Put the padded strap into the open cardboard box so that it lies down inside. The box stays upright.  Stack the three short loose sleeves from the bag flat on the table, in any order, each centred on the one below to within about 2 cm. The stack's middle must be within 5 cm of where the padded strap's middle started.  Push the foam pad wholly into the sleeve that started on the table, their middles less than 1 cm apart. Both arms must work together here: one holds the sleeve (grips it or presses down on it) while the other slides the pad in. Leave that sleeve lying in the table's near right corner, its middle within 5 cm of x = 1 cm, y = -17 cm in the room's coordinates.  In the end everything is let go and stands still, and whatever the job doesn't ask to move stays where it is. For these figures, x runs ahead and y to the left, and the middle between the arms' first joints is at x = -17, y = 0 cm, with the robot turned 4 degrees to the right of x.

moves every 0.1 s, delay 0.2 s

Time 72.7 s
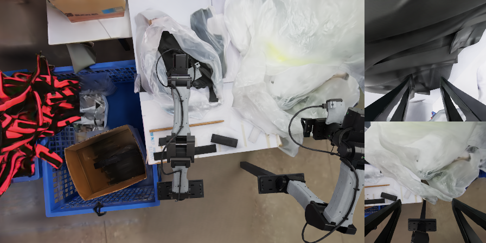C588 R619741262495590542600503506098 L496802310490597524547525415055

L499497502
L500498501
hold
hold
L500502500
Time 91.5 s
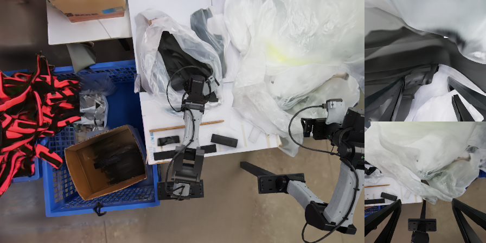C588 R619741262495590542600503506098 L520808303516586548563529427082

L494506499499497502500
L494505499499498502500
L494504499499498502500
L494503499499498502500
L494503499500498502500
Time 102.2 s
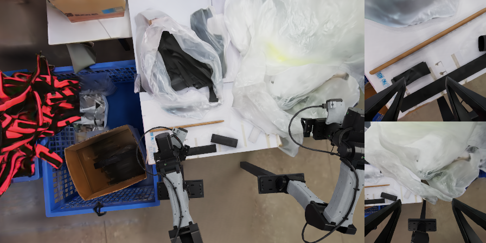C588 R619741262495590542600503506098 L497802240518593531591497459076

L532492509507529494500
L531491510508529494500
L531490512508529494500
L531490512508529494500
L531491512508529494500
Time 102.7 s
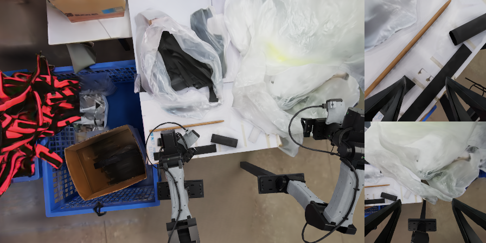C588 R619741262495590542600503506098 L508803240535591524571491430076

L532491511509529493500
L532491511509529493500
L532491511508529493500
L532491511508529493500
L532491510508529493500
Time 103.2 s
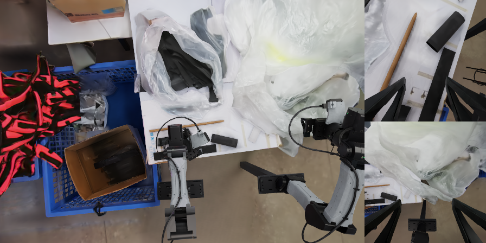C588 R619741262495590542600503506098 L519804241548587512542489410076

L532492508508528492500
L532492507507528492500
L530493505506527492500
L528492505506524493500
L524492504506521494500
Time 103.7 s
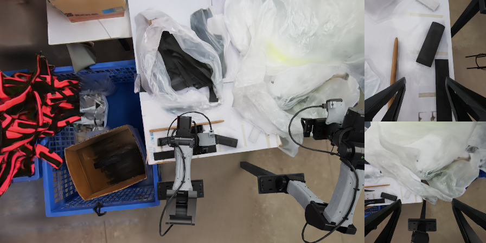C588 R619741262495590542600503506098 L529804243557582499508493401076

L517492504504514495500
L515493504503512495500
L514493503503511496500
L516493503503511496500
L516493503502511496500
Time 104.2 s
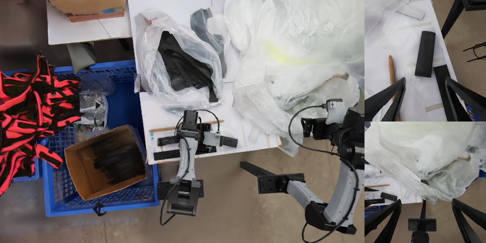C588 R619741262495590542600503506098 L534804243560580491489496401076

L514493503502509496500
L513494503502508496500
L513493502502508496500
L511493502501507497500
L509493502501505497500
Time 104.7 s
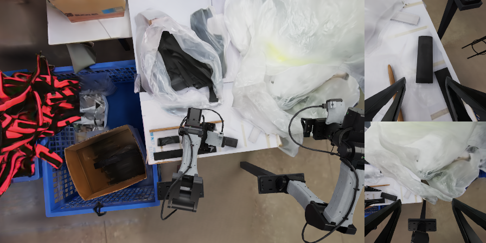C588 R619741262495590542600503506098 L537804243560579486480499402076

L507494502501503498500
L507494502500502498500
L507494502500502498500
L507494502500502498500
L506495502
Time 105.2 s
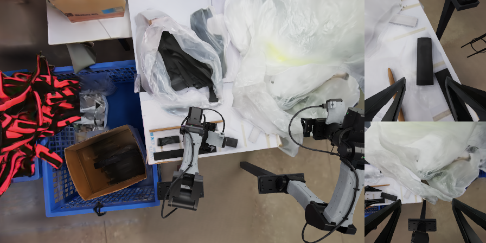C588 R619741262495590542600503506098 L538804243560578485477499403076

L504497501
L502498500
hold
hold
hold
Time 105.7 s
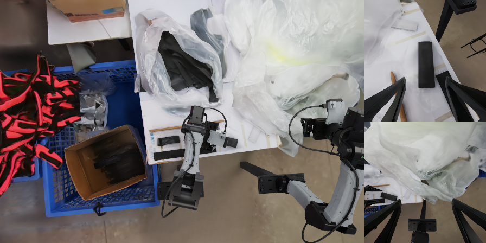C588 R619741262495590542600503506098 L540803244561577484476499403076

hold
L503502499500500500483
L506505497500499500483
L509509495500498500492
L510513493499497500500
L507513489496496501500
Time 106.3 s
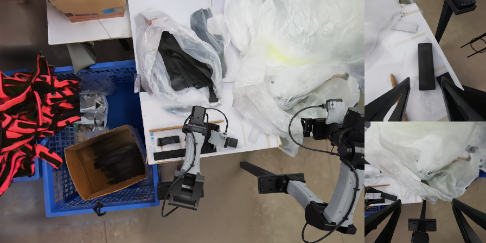C588 R619741262495590542600503506098 L542803244562577485474502404060

L503513491496496501500
L500513493496496501500
L498514493496497501500
L498514493496497501500
L498514493497498501500
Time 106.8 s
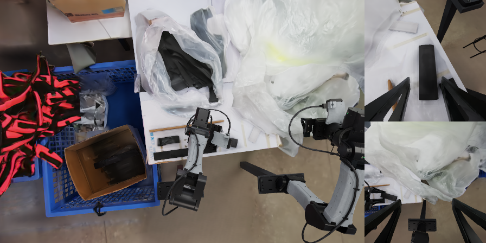C588 R619741262495590542600503506098 L544807243562577486475502403060

L499514493497498501500
L498512493497498501500
L498509493497498501500
L498507494497498501500
L498506494497498501500
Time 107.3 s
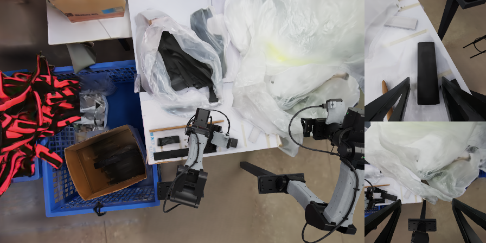C588 R619741262495590542600503506098 L544809243562577485475502403060

L498506494497498501500
L498506494498498501500
L498505495
L499503497
hold
hold
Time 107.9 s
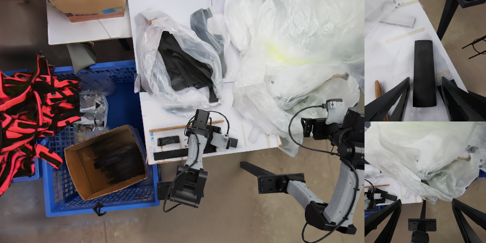C588 R619741262495590542600503506098 L544811241562577485477499403060

hold
hold
R497503496501501500460 L499500501500500500473
R494506493501502500460 L499500501500500500473
R488514483502506499476 L499500501500500500487
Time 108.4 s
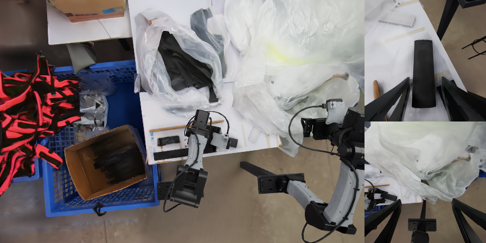C588 R619741262495590542600503506077 L544811241562577485477499403046

R482519476504509499494 L499500501500500500489
R488514479503509499500 L499500501500500500489
R490515478503512499500 L499498501500500500489
R488520479503513498500 L499496501
R485525474503514498500 L499495501
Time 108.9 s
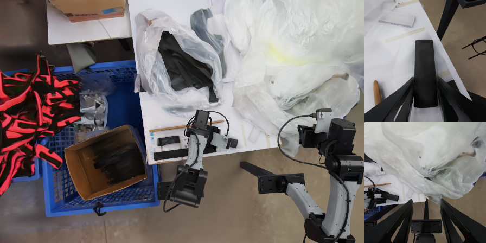C588 R612747255497588547600502503054 L544811241562577485477499403044

R487523474504516498500 L497490502501499500490
R488523475505518498500 L493486503501498500490
R490523477506519499500 L492482504502497500490
R490525482507521499500 L483478508504494499490
R488526487508523499500 L475476510505491499490
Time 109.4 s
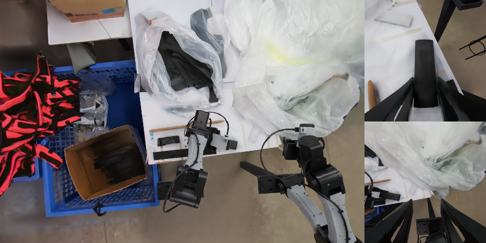C588 R601758242503588548600499496054 L543810239561577482478495403044

R489524491509523499500 L473478510506491499490
R488525496510523499500 L468481508506490500490
R487528500510523499500 L462484504504488500490
R485529503510522499500 L459487502504488500490
R484530505510520499500 L458489501504488500490
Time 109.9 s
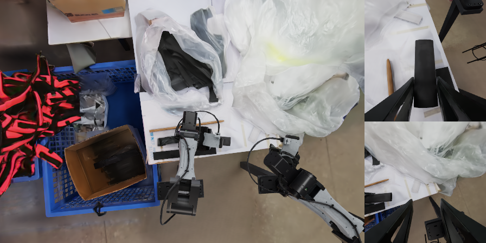C588 R592770236513585551598497480054 L531803242563577493494496400044

R485530506511518500500 L458489500504488501490
R486530505510516500500 L459489500504488501490
R491532506509513500500 L458489500504489501490
R494534508508510499500 L458489500504489501490
R499532507506508498500 L460488503505490502490
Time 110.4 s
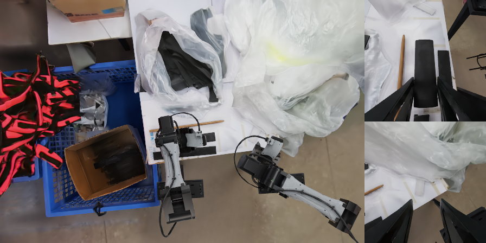C588 R583784238524581553593497462054 L514800242564577506516495401044

R502522505505505497500 L470488506506494503490
R504518505504503498500 L474488507506495503490
R504517506504502498500 L476490505505495503490
R506518505503501497500 L476490505504495503490
R507515505503501496500 L479491504503496503490
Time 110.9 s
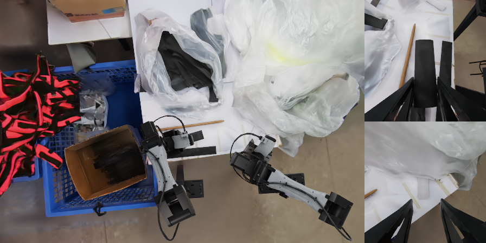C588 R581795239526580554590500457054 L503798243563576516529496404044

R507512505503501496500 L482492504503497502490
R507510505503501496500 L485493503503497502490
R508509505503501496500 L486494503502497502490
R509508505502501496500 L486494503502498502490
R509508505502501495500 L486494503502498502490
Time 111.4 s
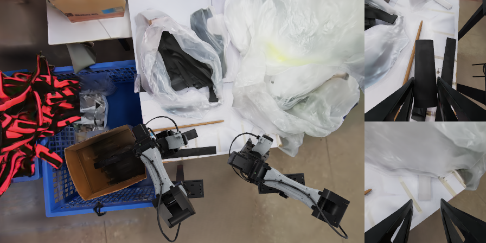C588 R581801240526579555590501457054 L497796243561577520534497406044

R508508505502500495500 L486495503502498502490
R508506504502500496500 L489495503
R508503504502500496500 L492496502
R508501504502501496500 L494496502
R507500503503501496500 L494496502
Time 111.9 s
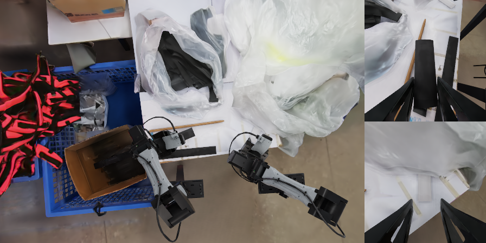C588 R581803240526579555590500457054 L495796244560577522537498407044

R507500503503501496500 L494496502
R507500503503501497500 L494496502
R506500503502501497500 L495497502
R504500502 L497498501
R502500502
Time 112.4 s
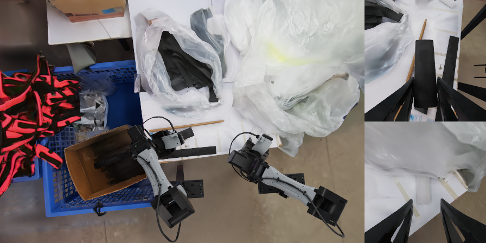C588 R583803241529578556590498456054 L494795244559577523537499407044

hold
hold
hold
hold
R496505500
